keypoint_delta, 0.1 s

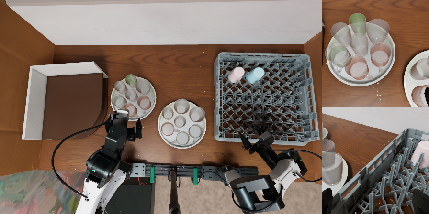R 343 835 58, -47 25 84, 87 0 49, 72. L -184 729 96, 6 70 71, 100 -1 -8, 94. Camera 1042, -6 98 20, 100 6 0

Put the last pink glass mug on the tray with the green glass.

R500500500496500498504500502 L523450478520503481514506503
